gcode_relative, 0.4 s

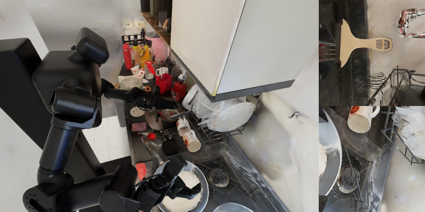R 380 -446 196, 76 30 -58, 38 -92 2, 103. L 514 72 109, 94 -12 -31, -12 -99 1, 25. Camera 181 -679 837, 20 72 -67, 96 -27 0

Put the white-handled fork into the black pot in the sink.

T2 G91 G1 X-3.2 Y-0.5 Z-17.6 A0.5 B0.4 C0.0 S0.0
